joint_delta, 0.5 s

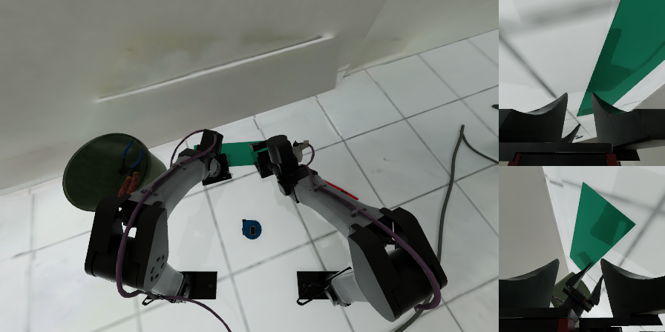R joints 26 105 57 6 4 93, 419 1 73, 69 27 -67, -63 -24 -74, 72. L joints -14 109 66 -33 0 -117, 380 105 17, 23 -6 -97, 95 23 21, 41. Camera 135 18 696, 36 1 -93, 0 -100 -1

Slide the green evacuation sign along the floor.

R500535534502499500501 L516526520509498504484
